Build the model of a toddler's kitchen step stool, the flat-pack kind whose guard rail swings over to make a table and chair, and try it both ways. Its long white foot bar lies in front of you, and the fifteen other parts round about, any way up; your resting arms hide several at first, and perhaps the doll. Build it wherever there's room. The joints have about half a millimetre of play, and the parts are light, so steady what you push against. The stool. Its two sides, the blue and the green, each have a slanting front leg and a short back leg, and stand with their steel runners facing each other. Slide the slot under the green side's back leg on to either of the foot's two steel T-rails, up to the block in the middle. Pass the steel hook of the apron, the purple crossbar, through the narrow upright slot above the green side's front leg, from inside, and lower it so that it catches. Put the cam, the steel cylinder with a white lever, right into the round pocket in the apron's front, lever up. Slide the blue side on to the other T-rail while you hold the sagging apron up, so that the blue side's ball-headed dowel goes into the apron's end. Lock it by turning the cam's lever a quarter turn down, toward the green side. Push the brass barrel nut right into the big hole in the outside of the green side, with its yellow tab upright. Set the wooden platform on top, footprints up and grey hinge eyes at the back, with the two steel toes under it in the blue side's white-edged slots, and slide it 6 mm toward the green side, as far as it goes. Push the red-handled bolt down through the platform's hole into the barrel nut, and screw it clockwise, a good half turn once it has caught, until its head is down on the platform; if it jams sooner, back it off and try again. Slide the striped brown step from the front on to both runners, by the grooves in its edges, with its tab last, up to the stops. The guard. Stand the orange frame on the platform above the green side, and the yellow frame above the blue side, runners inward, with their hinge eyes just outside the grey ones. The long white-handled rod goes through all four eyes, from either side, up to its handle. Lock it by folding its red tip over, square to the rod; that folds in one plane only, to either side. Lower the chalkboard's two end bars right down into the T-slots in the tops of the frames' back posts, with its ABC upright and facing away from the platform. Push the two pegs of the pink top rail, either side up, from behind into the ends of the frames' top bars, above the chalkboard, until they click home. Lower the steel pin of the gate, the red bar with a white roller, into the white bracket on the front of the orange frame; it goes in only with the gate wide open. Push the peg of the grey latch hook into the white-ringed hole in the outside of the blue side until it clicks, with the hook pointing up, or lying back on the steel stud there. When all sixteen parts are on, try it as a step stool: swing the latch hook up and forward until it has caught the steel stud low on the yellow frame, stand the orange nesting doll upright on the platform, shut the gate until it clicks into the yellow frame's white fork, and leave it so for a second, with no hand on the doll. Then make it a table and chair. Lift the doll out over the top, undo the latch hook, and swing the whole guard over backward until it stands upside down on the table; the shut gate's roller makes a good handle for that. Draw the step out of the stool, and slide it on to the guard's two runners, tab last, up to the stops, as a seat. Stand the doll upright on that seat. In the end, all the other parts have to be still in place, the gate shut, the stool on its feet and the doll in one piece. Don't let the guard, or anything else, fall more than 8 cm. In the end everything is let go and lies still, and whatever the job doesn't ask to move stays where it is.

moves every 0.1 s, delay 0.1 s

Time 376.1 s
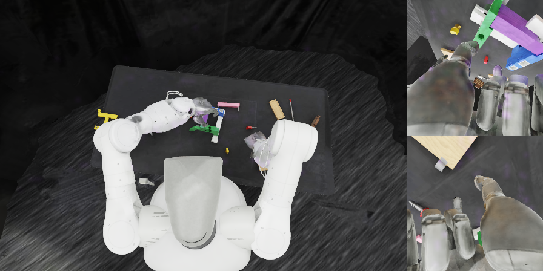C572 R556805330520597489513487402041e560676306 L504787364522597487561497579047e428693314

L507501490503507502495
L509501489504508502500
L509501489504507503500
L506501492502505502500
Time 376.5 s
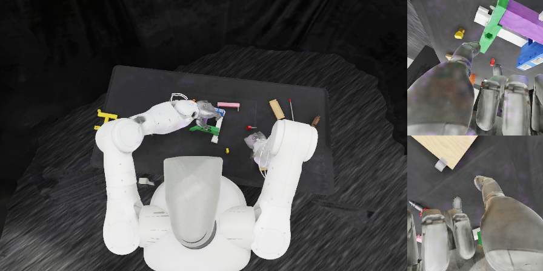C572 R556805330520597489513487402041e560676306 L507787360517598490568495573042e431692314

L506502492502505502500e499503501
L507503490503507503500e499503501
L508503489503507502500
L509503489504507502500
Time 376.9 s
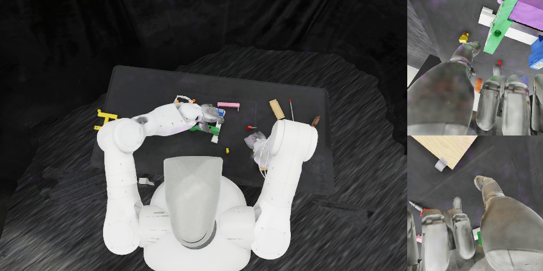C572 R556805330520597489513487402041e560676306 L509788356513599493575495566042e432692314

L507502492503505502500
L506502493502505502492
L507504491503506503492e501504501
L508505489504507503500e500506502
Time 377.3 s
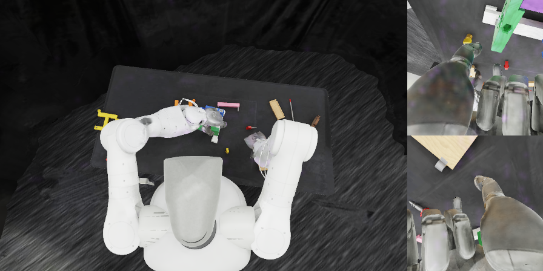C572 R556805330520597489513487402041e560676306 L513789352509599496580495559035e435691314

L508505489503507502500
L507504492502506502500
L507504491503506502500
L507505490503506502500
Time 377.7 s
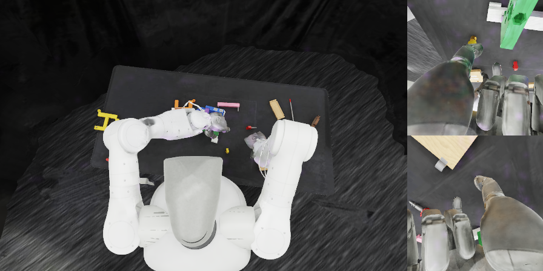C572 R556805330520597489513487402041e560676306 L516791347506600500586495551033e436692314

L508506490503506502500e500508502
L508506490503507502500e498511503
L506506491503506502500
L506506491503506502500
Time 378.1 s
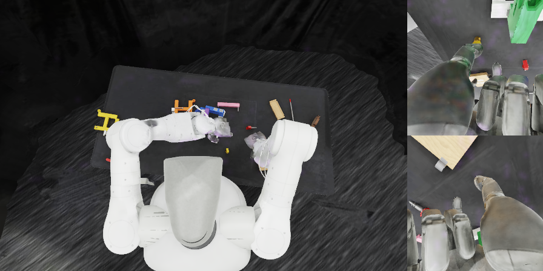C572 R556805330520597489513487402041e560676306 L519793343503600504590495542033e437695315

L507507491503506502500
L508508490503506502500e501511502
L507507490502506502500e498513503
L506507492502505502500
